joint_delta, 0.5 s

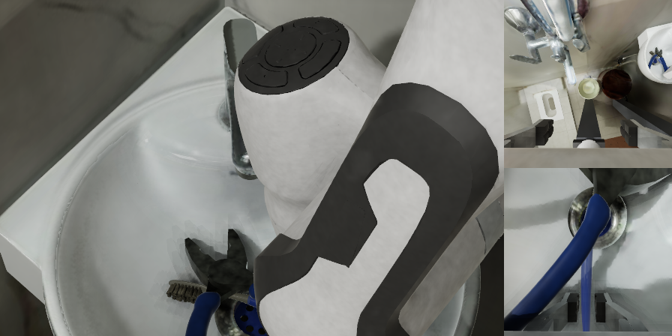R joints 2 42 -1 -128 -10 155 16, 447 -254 -64, -27 -9 -96, 63 -77 -10, 17. L joints 0 -39 -1 -159 0 119 45, 324 254 315, -1 2 -100, -3 -100 -2, 78. Camera 207 70 771, 40 -35 -85, -64 -77 1

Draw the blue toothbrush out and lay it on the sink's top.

R504496497499499491503483
